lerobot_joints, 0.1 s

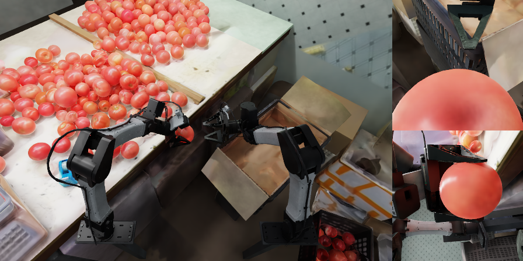R joints 21 118 66 30 -73 71, 371 -33 143, -8 99 -11, -2 -12 -99, 98. L joints -23 109 72 -16 44 41, 371 55 109, 12 -81 -58, -99 -17 2, 79. Camera -165 27 923, 57 -2 -82, 0 -100 2
{"right_j1.pos": 20.7, "right_j2.pos": 118.3, "right_j3.pos": 65.6, "right_j4.pos": 30.4, "right_j5.pos": -72.7, "right_j6.pos": 70.5, "right_grip.pos": 100, "left_j1.pos": -23.5, "left_j2.pos": 109.1, "left_j3.pos": 72.3, "left_j4.pos": -16.2, "left_j5.pos": 43.7, "left_j6.pos": 40.9, "left_grip.pos": 81}

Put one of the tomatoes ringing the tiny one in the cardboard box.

{"right_j1.pos": 21.0, "right_j2.pos": 119.2, "right_j3.pos": 66.8, "right_j4.pos": 31.6, "right_j5.pos": -72.6, "right_j6.pos": 70.8, "right_grip.pos": 100, "left_j1.pos": -23.6, "left_j2.pos": 108.9, "left_j3.pos": 74.1, "left_j4.pos": -16.9, "left_j5.pos": 49.3, "left_j6.pos": 42.5, "left_grip.pos": 79}
